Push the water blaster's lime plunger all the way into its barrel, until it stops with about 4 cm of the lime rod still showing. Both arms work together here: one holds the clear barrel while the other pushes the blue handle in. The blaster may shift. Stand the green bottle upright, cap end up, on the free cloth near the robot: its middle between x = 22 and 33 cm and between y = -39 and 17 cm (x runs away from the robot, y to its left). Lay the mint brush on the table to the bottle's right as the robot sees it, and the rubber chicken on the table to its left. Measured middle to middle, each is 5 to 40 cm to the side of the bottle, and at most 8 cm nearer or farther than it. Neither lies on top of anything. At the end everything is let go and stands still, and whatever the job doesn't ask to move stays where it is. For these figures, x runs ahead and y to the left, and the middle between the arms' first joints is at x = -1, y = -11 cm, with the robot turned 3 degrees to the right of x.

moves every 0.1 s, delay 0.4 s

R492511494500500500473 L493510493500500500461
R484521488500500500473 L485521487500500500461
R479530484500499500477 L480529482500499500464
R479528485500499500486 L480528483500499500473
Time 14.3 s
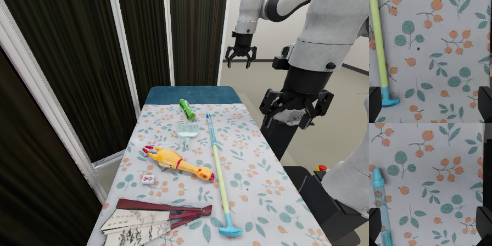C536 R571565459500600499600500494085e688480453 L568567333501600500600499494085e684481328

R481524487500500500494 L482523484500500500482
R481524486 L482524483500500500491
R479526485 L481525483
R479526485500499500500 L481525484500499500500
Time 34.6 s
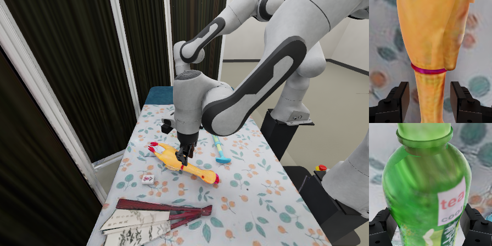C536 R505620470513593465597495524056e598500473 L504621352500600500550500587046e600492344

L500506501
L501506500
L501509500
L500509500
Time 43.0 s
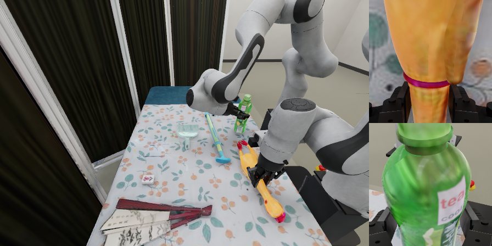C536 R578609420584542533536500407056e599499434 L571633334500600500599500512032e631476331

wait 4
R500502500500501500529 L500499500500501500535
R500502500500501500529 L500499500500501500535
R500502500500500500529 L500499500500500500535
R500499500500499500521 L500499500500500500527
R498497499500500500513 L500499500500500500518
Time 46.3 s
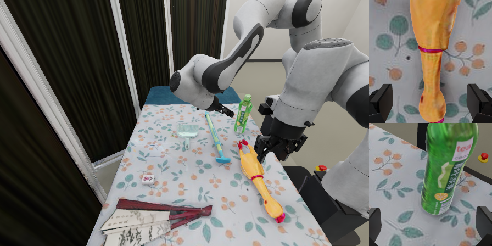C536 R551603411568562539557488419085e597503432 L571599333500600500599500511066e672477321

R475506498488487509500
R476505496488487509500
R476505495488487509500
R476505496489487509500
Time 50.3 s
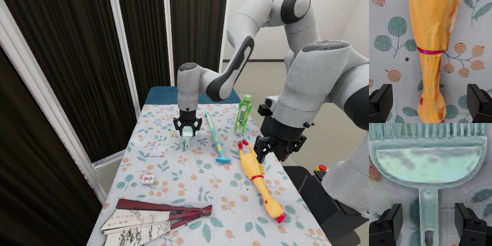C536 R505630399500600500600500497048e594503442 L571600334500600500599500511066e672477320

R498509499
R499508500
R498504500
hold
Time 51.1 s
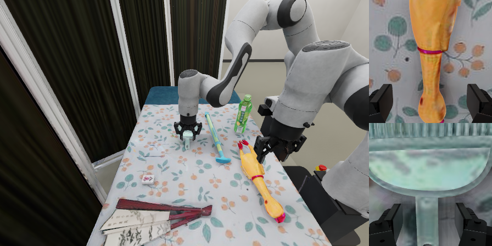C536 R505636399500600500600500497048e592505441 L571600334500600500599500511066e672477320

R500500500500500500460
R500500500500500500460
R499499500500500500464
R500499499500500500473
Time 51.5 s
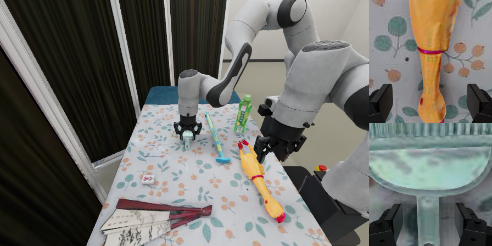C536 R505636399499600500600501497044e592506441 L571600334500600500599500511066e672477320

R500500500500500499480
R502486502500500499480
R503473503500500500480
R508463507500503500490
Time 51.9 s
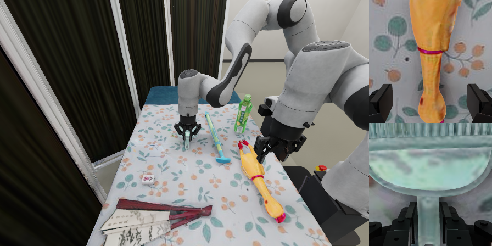C536 R505636399499600500600501497020e592505441 L571600334500600500599500511066e672477320

R512466510500506500490
R508484507500504500490
R503497503
R501504499
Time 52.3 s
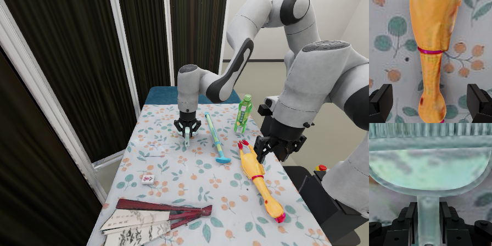C536 R506627400500600500600500495020e595502442 L571600334500600500599500511066e672477320

hold
R499498500
hold
hold
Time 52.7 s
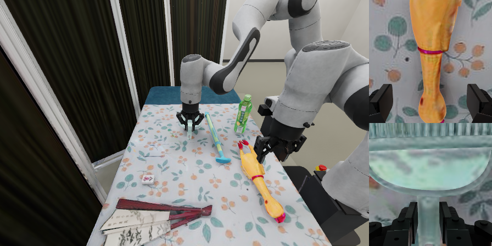C536 R508623402500600500600500492020e599497443 L571600334500600500599500511066e672477320

hold
hold
R508492509500503500490
R515484517500507500490
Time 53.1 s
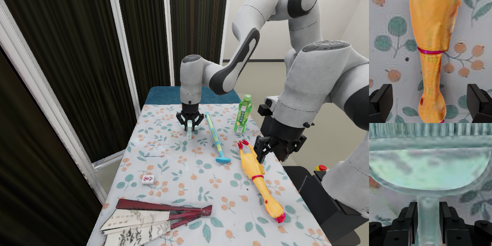C536 R507623402500600500600500492020e601496444 L571600334500600500599500511066e672477320

R522484524500509500490
R523492523499509500490
R523502523499510500490
R522503524499511500490
R522501524500511500490
R522500523500511501490
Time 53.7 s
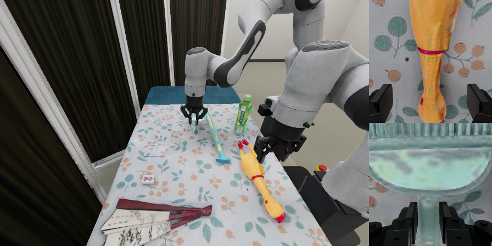C536 R515617410500600501598500480020e607490446 L571600334500600500599500511066e672477320

R522501523500512501490
R522502524499512501490
R522501524499512500490
R521501524500512500490
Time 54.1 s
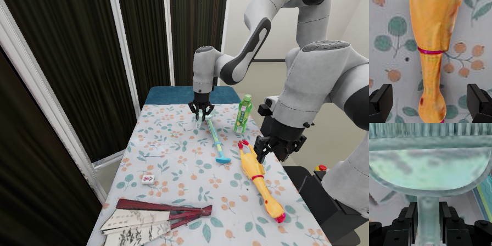C536 R524618421500600501593500464020e614485449 L571600334500600500599500511066e672477320

R522501523500512500490
R521501523500512501490
R522502524500512501490
R522501524500512501490
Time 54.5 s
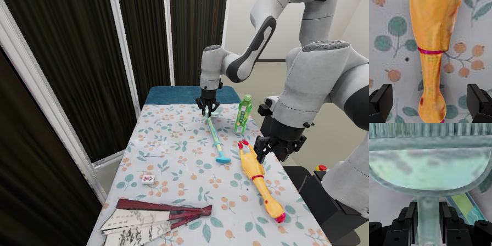C536 R533619431501600500586500448020e621481451 L571600334500600500599500511066e672477320

R522501523499512501490
R522501524499511501490
R521501525500511500490
R521501523500511500490
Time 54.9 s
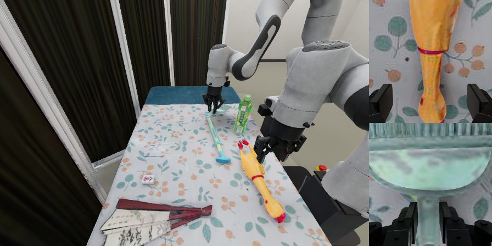C536 R542619442500600501575500434020e627478453 L571600334500600500599500511066e672477320

R521502523500510500490
R522503524500509501490
R520510523500509501490
R517514519500508501490
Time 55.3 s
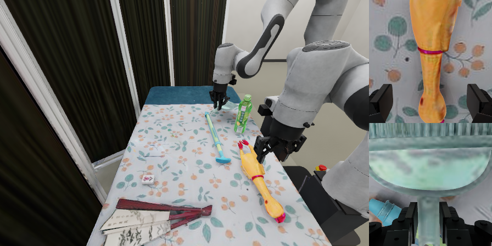C536 R551620452501600500563500422020e634476455 L571600334500600500599500511066e672477320

R509512511500505500490
R504513507500504500490
R502514505500504500490
R504517506500504500490
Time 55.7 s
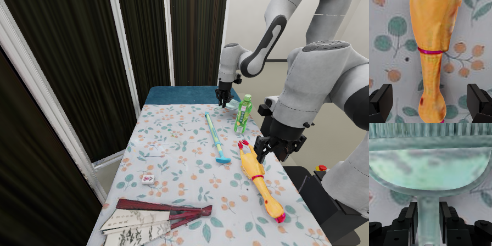C536 R560623461500600500552500415020e637476456 L571600334500600500599500511066e672477320

R502511504
R499507502
R499507501
R500510502
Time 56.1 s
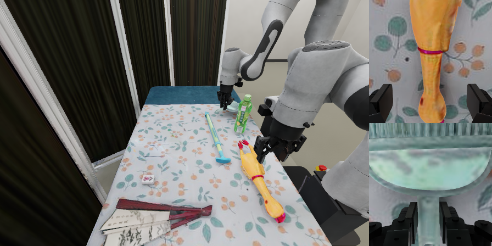C536 R563629464501600500547500412020e633477457 L571600334500600500599500511066e672477320

R500509502
R499506502
R499506501
R499507502
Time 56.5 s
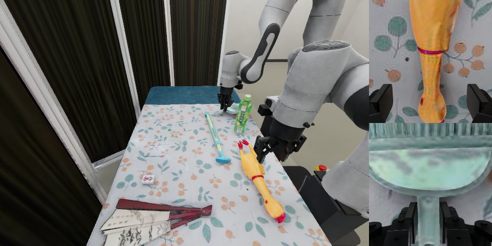C536 R563632464501600500547500411020e629478458 L571600334500600500599500511066e672477320

R499507502
R498503502
R498500501
hold
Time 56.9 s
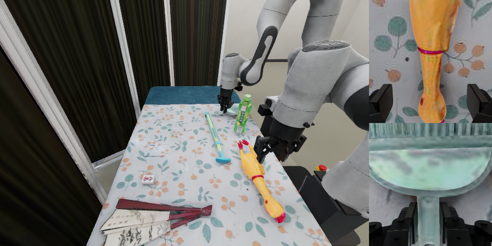C536 R563635464501600500546500411020e626479458 L571600334500600500599500511066e672477320

hold
hold
R500500500500500500528
R500500500500500500528
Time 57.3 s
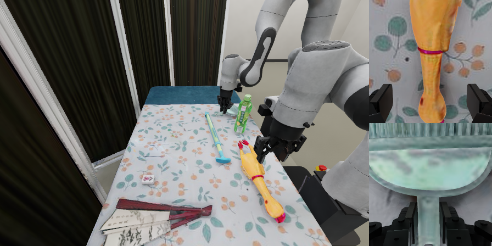C536 R563635465500600500546500411020e625479458 L571600334500600500599500511066e672477320

R500480501500500500528
R499460501500500500520
R500446503500500500511
R502449504
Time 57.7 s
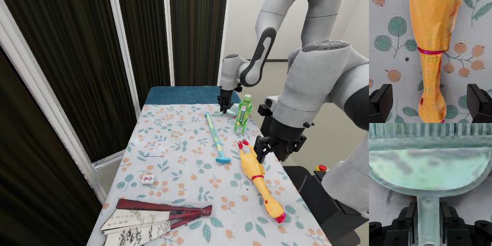C536 R563635465500600500547500411028e629478458 L571600334500600500599500511066e672477320

R500456508
R498455510
R498472506
R501492501
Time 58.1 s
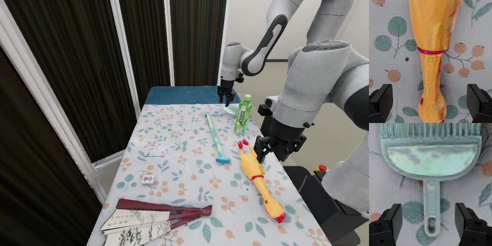C536 R562617466500600500546500411048e645474457 L571600334500600500599500511066e672477320

R501507498
R499504499
R498499499
hold
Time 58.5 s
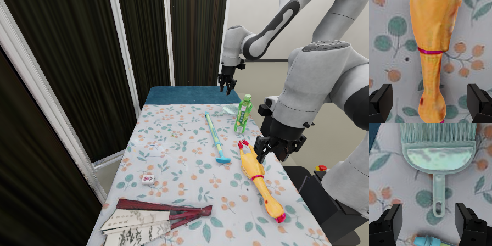C536 R562604469501600500547500411048e657473456 L571600334500600500599500511066e672477320

hold
hold
hold
hold
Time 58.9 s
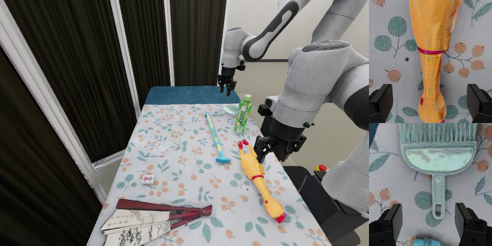C536 R562605469500600500547500412048e656473456 L571600334500600500599500511066e672477320

hold
hold
hold
hold
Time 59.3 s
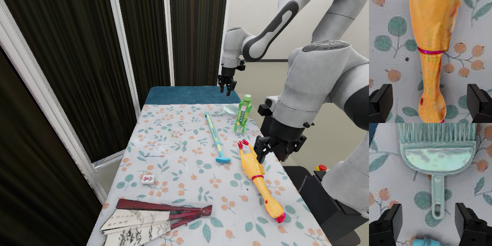C536 R562605468500600500547500411048e656473456 L571600334500600500599500511066e672477320

hold
hold
hold
hold
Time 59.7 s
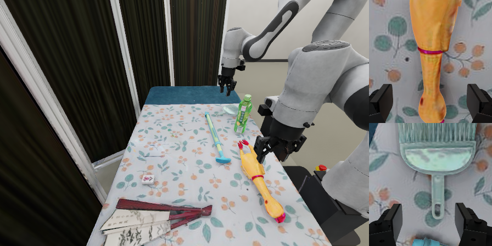C536 R562605468500600500547500411048e656473456 L571600334500600500599500511066e672477320

hold
hold
hold
hold
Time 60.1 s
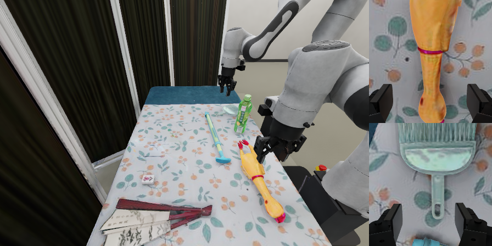C536 R562605468500600500547500411048e656473456 L571600334500600500599500511066e672477320

done
